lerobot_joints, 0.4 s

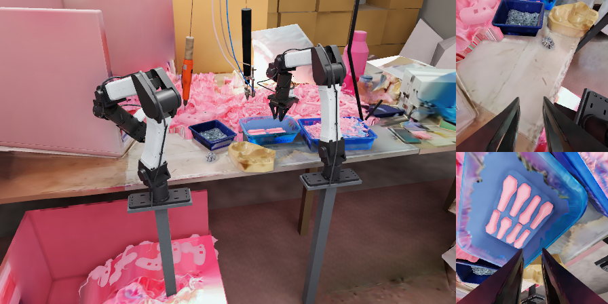R joints 14 105 87 -70 -4 69, 333 -214 116, 1 8 -100, -82 -57 -5, 28. L joints 38 72 51 -77 39 101, 193 326 142, 31 -56 -77, -87 -49 1, 36. Camera -950 274 727, 85 -18 -50, -20 -98 0
{"right_j1.pos": 14.0, "right_j2.pos": 105.1, "right_j3.pos": 86.9, "right_j4.pos": -70.3, "right_j5.pos": -3.9, "right_j6.pos": 69.2, "right_grip.pos": 29, "left_j1.pos": 38.2, "left_j2.pos": 71.6, "left_j3.pos": 51.2, "left_j4.pos": -77.1, "left_j5.pos": 39.2, "left_j6.pos": 101.1, "left_grip.pos": 36}

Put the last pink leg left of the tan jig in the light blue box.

{"right_j1.pos": 15.6, "right_j2.pos": 102.2, "right_j3.pos": 88.2, "right_j4.pos": -76.5, "right_j5.pos": 0.1, "right_j6.pos": 60.8, "right_grip.pos": 28, "left_j1.pos": 38.2, "left_j2.pos": 71.6, "left_j3.pos": 51.2, "left_j4.pos": -77.1, "left_j5.pos": 39.2, "left_j6.pos": 101.1, "left_grip.pos": 37}
